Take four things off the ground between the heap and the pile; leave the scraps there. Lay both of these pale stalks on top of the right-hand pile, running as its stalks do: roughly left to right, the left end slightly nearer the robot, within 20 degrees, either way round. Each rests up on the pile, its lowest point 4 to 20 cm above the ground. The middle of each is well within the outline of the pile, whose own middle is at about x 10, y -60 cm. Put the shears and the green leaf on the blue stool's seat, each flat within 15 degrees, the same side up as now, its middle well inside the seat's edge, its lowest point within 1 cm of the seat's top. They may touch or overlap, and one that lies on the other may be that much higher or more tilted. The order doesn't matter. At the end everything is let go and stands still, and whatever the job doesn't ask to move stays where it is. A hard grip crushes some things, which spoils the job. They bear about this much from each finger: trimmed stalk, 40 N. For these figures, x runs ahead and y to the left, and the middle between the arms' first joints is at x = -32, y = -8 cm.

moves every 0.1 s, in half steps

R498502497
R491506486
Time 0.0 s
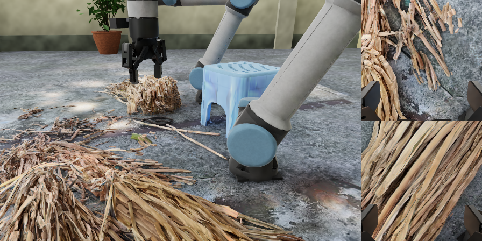C520 R456542629503600500561498579085 L476542436501600501559499581085

R481512470500502500500
R469522446499504498500
R459532420499506498500
R451544392501508497500
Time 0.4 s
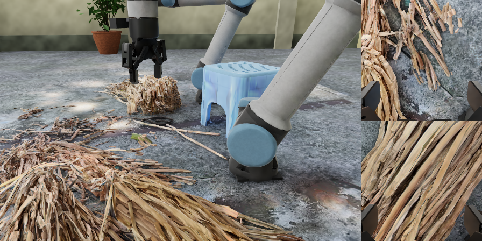C520 R453544624503600500562498578085 L476542436501600501559499581085

R449556362501508497500
R450568333501510497500
R459578306501512497500
R472590279502512496500
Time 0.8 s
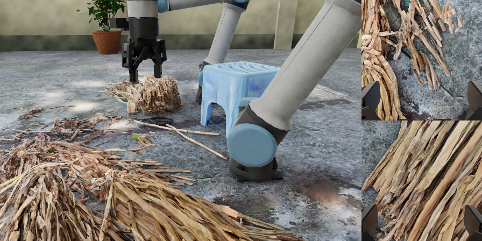C520 R447551605504600500565497576085 L476542436501600501559499581085

R493600256502512496500
R504580306502510496500
R524588294502510496500
R546596284502510496500
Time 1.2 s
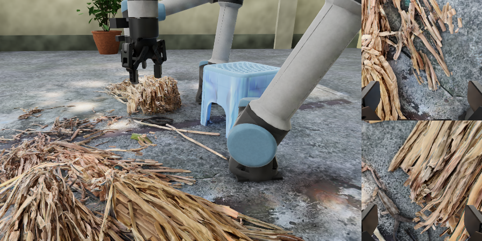C520 R446561583505600501568496573085 L476542436501600501559499581085

R572610261504512495500
R566590308503510498500
R590598302505510497500
R613602299505510497500
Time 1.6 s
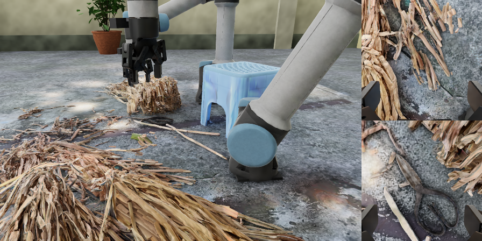C520 R454573554507600502572494569085 L476542436501600501559499581085

R595582343503508498500
R617592337503508498500
R635596339504508500500
R656604338506510499500
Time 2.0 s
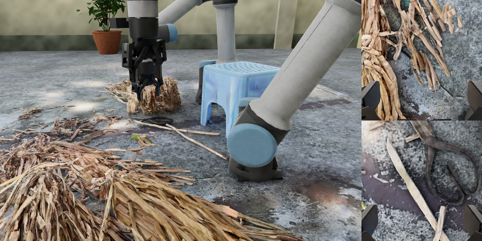C520 R467584534507600503574492567085 L476542436501600501559499581085

R668606347506510499500
R669602363506510499500
R656592388506508499500
R633576414504506500500
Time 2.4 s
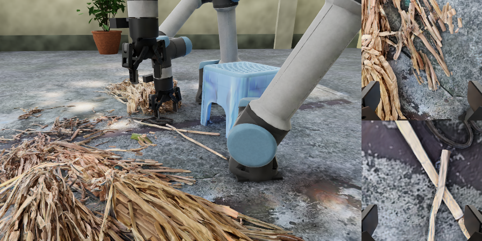C520 R487596517508600505577490564085 L476542436501600501559499581085

R599556440
R565538464
R539522480
R520514490
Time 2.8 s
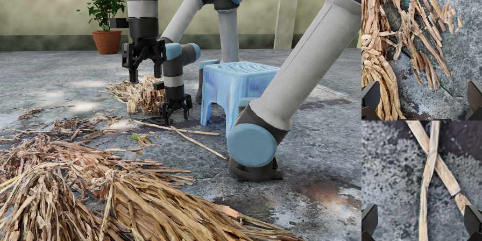C520 R496601511508600506577490563085 L476542436501600501559499581085

R511508495
R506506499
R504504500
R503504501
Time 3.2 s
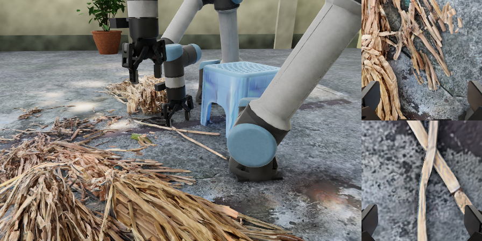C520 R497602511508599506577490562085 L476542436501600501559499581085

hold
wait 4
R499504503500500500460
R499510503500500500460
R500514504500500500460
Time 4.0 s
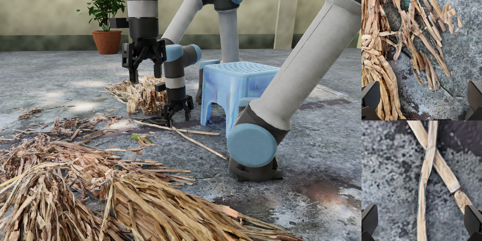C520 R497602511508599506577490562080 L476542436501600501559499581085

R500518504
R500520504500502500460
R500520504500502500471
R500526504500502500484
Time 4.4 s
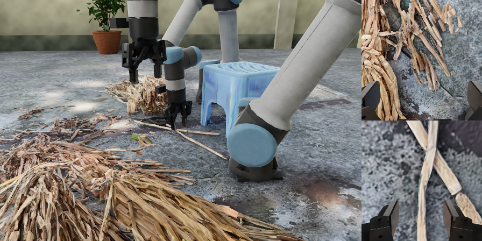C520 R497604511508599506578490562045 L476542436501600501559499581085

R500532504502500499487
R500532504502500499493
R502532503
R502526503
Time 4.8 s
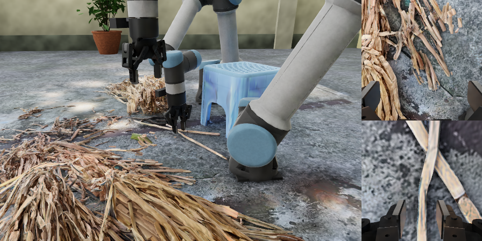C520 R497608511508599506578490562032 L476542436501600501559499581085

R502520503
R502514503
R500510504
R500506504500500500468
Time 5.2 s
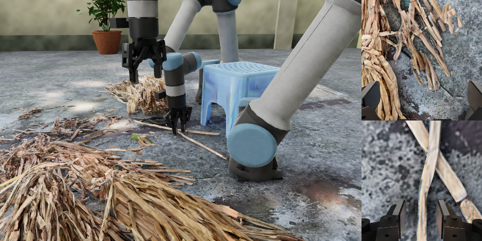C520 R497609511508599507578489562032 L476542436501600501559499581085

R499504503500500500468
R501504502500500500468
hold
R501502502500500500478
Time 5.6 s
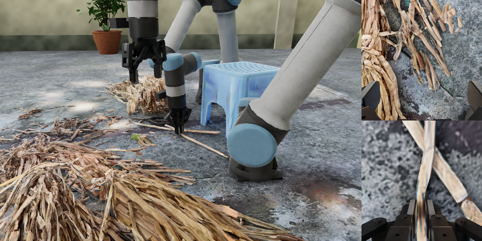C520 R498610511508599506578490562009 L476542436501600501559499581085

R501502502500500500491
R501500502500500500491
R501500502500500500491
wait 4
R497482507508500505491
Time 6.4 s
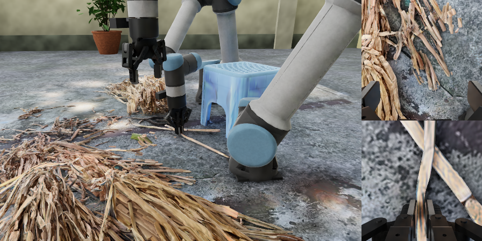C520 R498610511508599506578490562009 L476542436501600501559499581085

R495462510513500509491
R480444529517500513491
R465428546518500514491
R459416552517500513491
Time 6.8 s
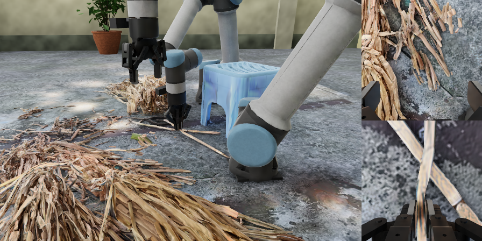C520 R496605515504599513578489561009 L476542436501600501559499581085

R458408553515500512491
R460404542510500508491
R465400531504502507491
R450396541499506506491
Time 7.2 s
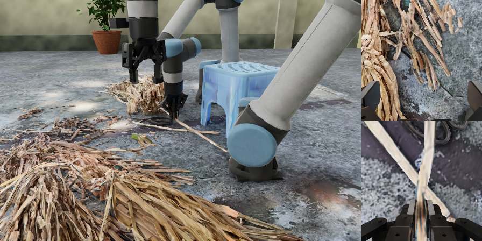C520 R491595520501598518579488561009 L476542436501600501559499581085

R434394553493510504491
R414390570489512502491
R399390584487514501491
R395390596485516502491
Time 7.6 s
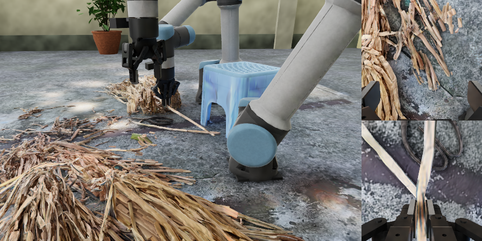C520 R484585526501599515581491558009 L476542436501600501559499581085

R420416576489512502491
R421416581489512502491
R425414587487514501491
R422404601486516500491
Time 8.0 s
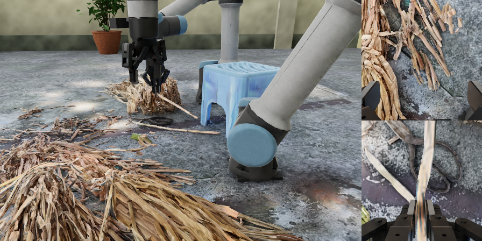C520 R472573538501600509585494553009 L476542436501600501559499581085

R428400611478526499491
R435398619473532498491
R454410607473532498491
R468422596475530497491
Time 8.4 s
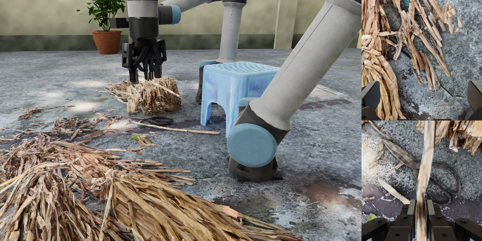C520 R463562551502600499590498543009 L476542436501600501559499581085

R481446568482522497491
R492464543487514499491
R496478524493508500491
R500488512
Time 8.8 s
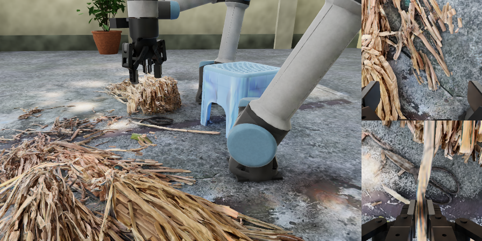C520 R462557558503600493593500536009 L476542436501600501559499581085

R501492506
R502494503
R501496502
hold
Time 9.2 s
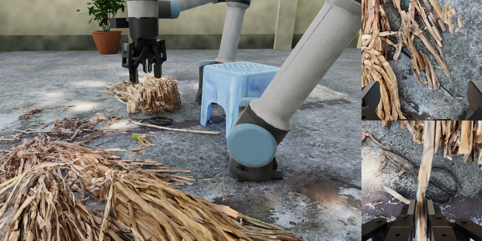C520 R462556558503600492593500536009 L476542436501600501559499581085

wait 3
R493502507
R473508529
R445516567
R415526613
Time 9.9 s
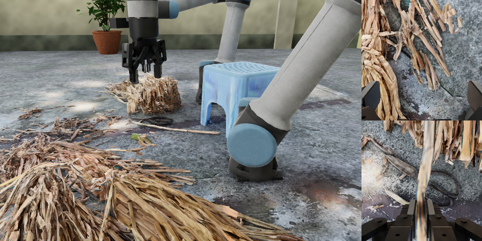C520 R459556561503600492593500536009 L476542436501600501559499581085

R390538663
R375548711502502499491
R403540677
R407546709
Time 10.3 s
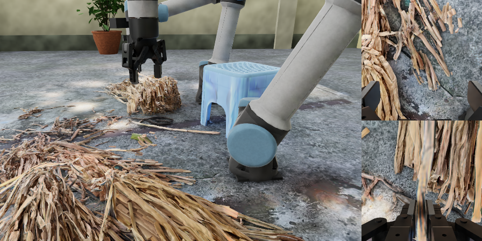C520 R447560580503600492593500536009 L476542436501600501559499581085

R419550740
R439542696
R449546731
R467550752499502498491
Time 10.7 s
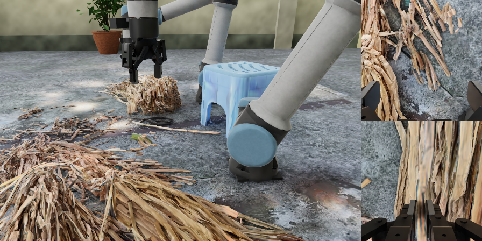C520 R438565605503600493594500535009 L476542436501600501559499581085

R479542704
R497544724
R516546728497502499491
R531548733
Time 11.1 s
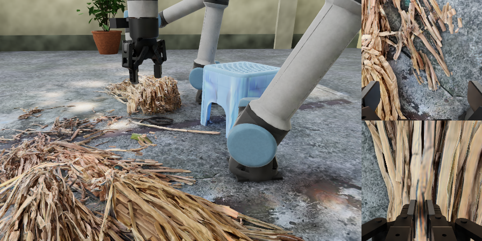C520 R436571635503600492594500534009 L476542436501600501559499581085

R543546723
R548540692497502499491
R541530644
R531522594
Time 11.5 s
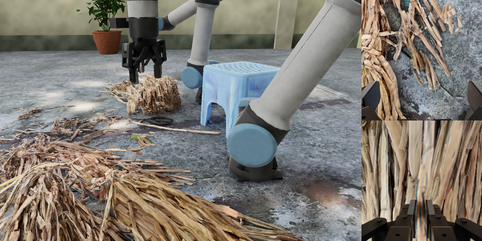C520 R441575659503600491594500534009 L476542436501600501559499581085

R520514554
R511508529
R504506514
R503504508
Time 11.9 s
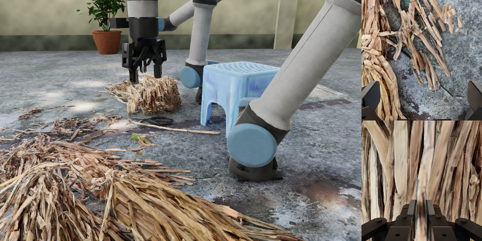C520 R442576663503600491594500534009 L476542436501600501559499581085

R500504504
R499504503
hold
hold
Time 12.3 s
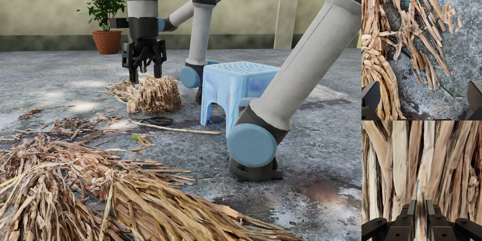C520 R442577664503600491594500534009 L476542436501600501559499581085

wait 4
R502506499
R502512499501500502491
R502516499
R500520500504500502491
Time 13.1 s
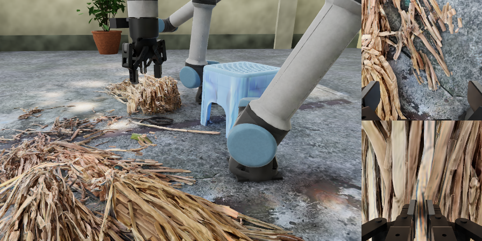C520 R443578664503600491594500534009 L476542436501600501559499581085

R500522500
R500522500
R500516500503500501514
R500510500503500501514
